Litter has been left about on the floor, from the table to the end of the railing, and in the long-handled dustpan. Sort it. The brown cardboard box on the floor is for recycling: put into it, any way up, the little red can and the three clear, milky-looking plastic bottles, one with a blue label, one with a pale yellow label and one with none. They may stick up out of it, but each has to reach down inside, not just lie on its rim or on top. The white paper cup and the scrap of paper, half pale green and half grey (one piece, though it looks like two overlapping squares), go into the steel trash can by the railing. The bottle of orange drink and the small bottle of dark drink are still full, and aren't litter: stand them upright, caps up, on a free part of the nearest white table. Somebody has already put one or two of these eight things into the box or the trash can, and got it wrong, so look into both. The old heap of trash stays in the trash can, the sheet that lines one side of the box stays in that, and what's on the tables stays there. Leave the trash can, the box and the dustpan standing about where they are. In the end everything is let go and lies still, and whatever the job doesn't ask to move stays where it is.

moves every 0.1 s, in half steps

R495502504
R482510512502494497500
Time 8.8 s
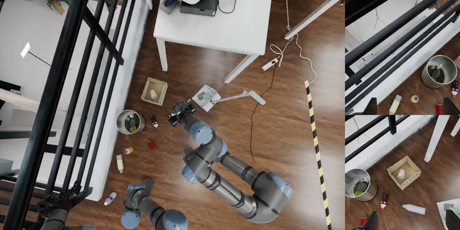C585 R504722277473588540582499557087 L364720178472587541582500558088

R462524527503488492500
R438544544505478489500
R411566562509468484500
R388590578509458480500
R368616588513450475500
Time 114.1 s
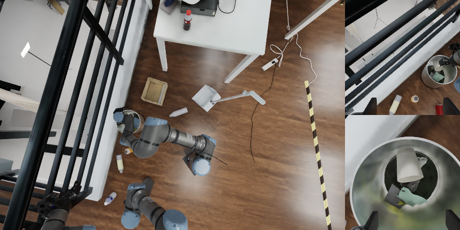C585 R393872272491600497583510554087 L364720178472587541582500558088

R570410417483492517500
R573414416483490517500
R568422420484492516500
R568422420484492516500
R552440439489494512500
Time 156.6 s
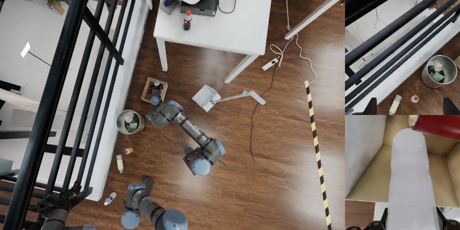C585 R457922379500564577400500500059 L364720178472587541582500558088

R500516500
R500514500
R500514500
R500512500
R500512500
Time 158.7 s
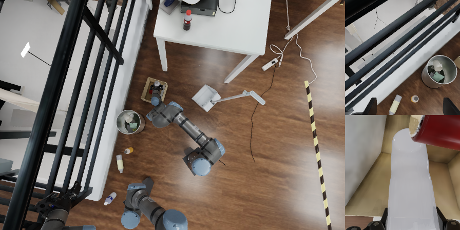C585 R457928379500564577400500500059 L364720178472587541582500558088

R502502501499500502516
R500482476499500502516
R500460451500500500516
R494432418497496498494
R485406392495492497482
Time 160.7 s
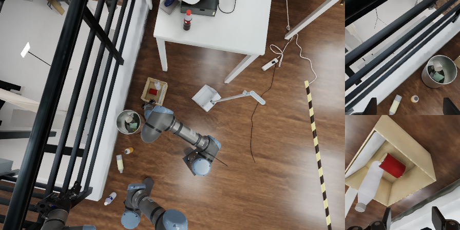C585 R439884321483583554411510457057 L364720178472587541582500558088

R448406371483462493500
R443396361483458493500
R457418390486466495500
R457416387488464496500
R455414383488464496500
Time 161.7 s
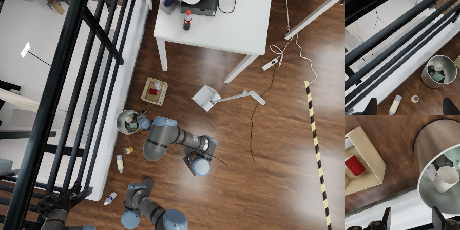C585 R424858286470590532434505425057 L364720178472587541582500558088

R451406371489458502500
R446398360489456505500
R459420391492464504500
R463426399493468503500
R466430406493470503500
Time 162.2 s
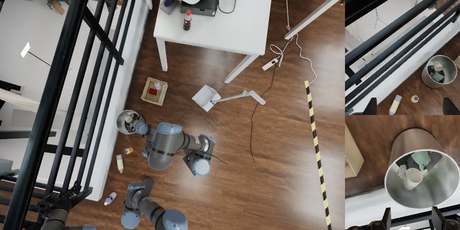C585 R417845268463591521450500413057 L364720178472587541582500558088

R474448428496478502500
R481462450496484502500
R491478472499490502500
R496488485
R498494492
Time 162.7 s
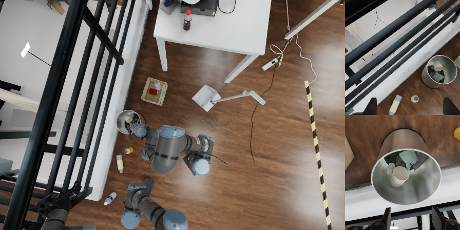C585 R414840261461591516457498410057 L364720178472587541582500558088

R499496494
R501498496
hold
hold
hold
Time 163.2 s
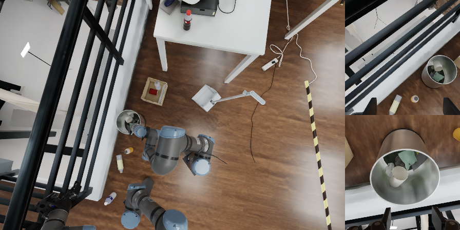C585 R414839260461591516458498409057 L364720178472587541582500558088

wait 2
R492506497499498502500
R471522485498490503500
R442546465497478508500
R410576437495464514500
R383608409495450521500
R370638383495438525500
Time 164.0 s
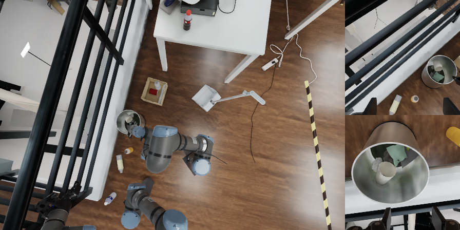C585 R405847254454588509470494405057 L364720178472587541582500558088

R368664357496428531500
R401634383497442525500
R414646367497436529500
R435656355499432533500
R452672338501426537500
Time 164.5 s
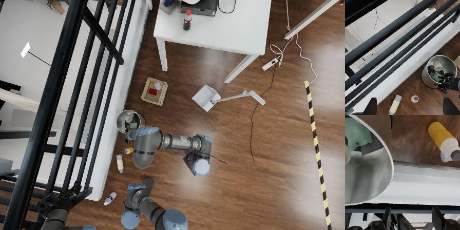C585 R389869234442580489505491401057 L364720178472587541582500558088

R476680328501422540500
R504674330503426541500
R525656345503432538500
R538630368503444534500
R537596401502458526500
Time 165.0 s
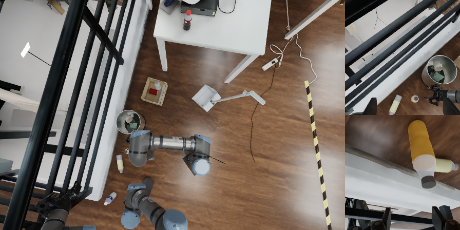C585 R388893211434568467542497409057 L364720178472587541582500558088

R530564436500472517500
R519538462500484510500
R511520481501492506500
R507512490
R503506495
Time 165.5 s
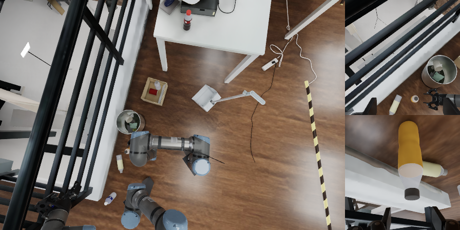C585 R391899205434564462550500413057 L364720178472587541582500558088

R501504498
hold
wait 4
R495506494
R488512489
R481518485
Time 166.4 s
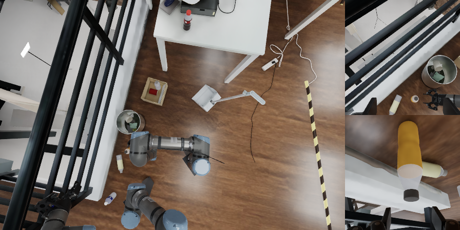C585 R391900204434564462550500413057 L364720178472587541582500558088

R479524481
R475526480
R475526480
R480520484
R480520486
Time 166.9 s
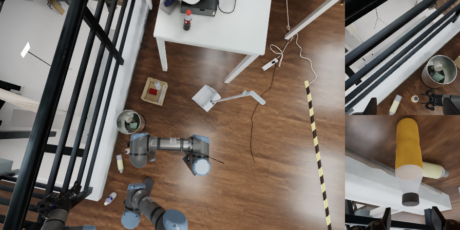C585 R387904201434564462550500413057 L364720178472587541582500558088

R482520487
R484518489
R484518489
R484516489
R484516489
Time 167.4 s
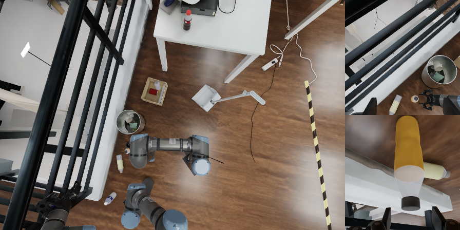C585 R385906199434564462550500413057 L364720178472587541582500558088

R487514491
R487512491
R487512494
R487512494
R489510495
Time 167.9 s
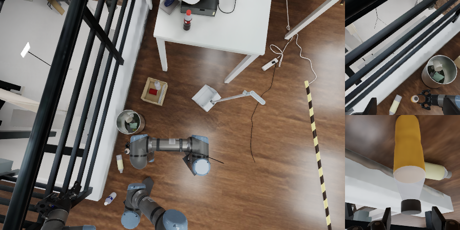C585 R383908198434564462550500413057 L364720178472587541582500558088

R490510493
R492508494
R493508495
R493506495
R493506495
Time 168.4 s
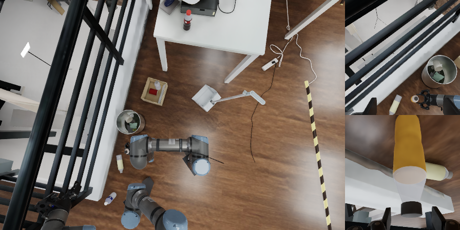C585 R381909197434564462550500413057 L364720178472587541582500558088

R493506495
R495506497
R495506497
R495506497
R495506497
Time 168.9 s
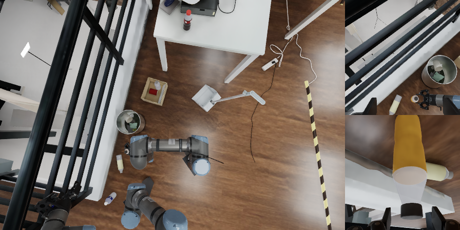C585 R380910197434564462550500413057 L364720178472587541582500558088

R495506497
R495506497
R495506497
R495506497
R495504497
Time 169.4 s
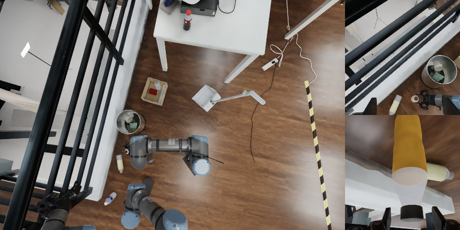C585 R380911196434564462550500413057 L364720178472587541582500558088

R495504497
R497504498500500500460
R498502499500500500460
R498502499500500500460
hold
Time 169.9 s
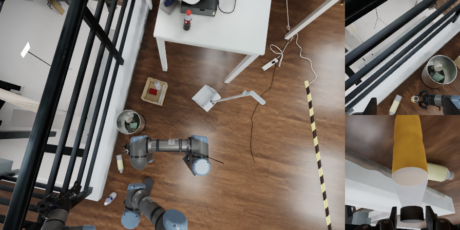C585 R379912196434564462550500413036 L364720178472587541582500558088

R500500500500500500460
R500500500498500499470
R500500500498500499470
R500500500498500499470
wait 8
R502466501
R503432502
